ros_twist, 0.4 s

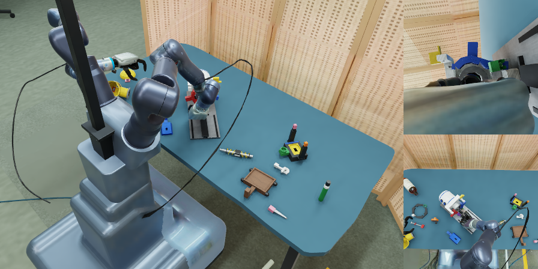R 437 48 97, 88 47 -6, -13 12 -98, 32, tips -11 91 120, -27 118 148, -30 77 98, -43 78 81, -58 81 72. L 339 373 128, 37 -45 -82, 93 13 35, 58, tips -2 83 129, 14 129 150, 17 78 90, 32 83 76, 51 85 69. Camera -399 -758 994, 52 50 -69, 70 -71 1

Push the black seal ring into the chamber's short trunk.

right_twist: {linear: {x: 0.014, y: 0.017, z: -0.010}, angular: {x: 0.00, y: 0.00, z: 0.00}}
right_gripper: {position: 0.000}
right_thumb: {thumb_x: 0.000, thumb_y: 0.000, thumb_z: 0.000}
right_index: {index_x: 0.000, index_y: 0.000, index_z: 0.000}
right_middle: {middle_x: 0.000, middle_y: 0.000, middle_z: 0.000}
right_ring: {ring_x: 0.000, ring_y: 0.000, ring_z: 0.000}
right_little: {little_x: 0.000, little_y: 0.000, little_z: 0.000}
left_twist: {linear: {x: 0.000, y: 0.000, z: 0.000}, angular: {x: 0.00, y: 0.00, z: 0.00}}
left_gripper: {position: 0.060}
left_thumb: {thumb_x: 0.000, thumb_y: 0.000, thumb_z: 0.000}
left_index: {index_x: 0.000, index_y: 0.000, index_z: 0.000}
left_middle: {middle_x: 0.000, middle_y: 0.000, middle_z: 0.000}
left_ring: {ring_x: 0.000, ring_y: 0.000, ring_z: 0.000}
left_little: {little_x: 0.000, little_y: 0.000, little_z: 0.000}
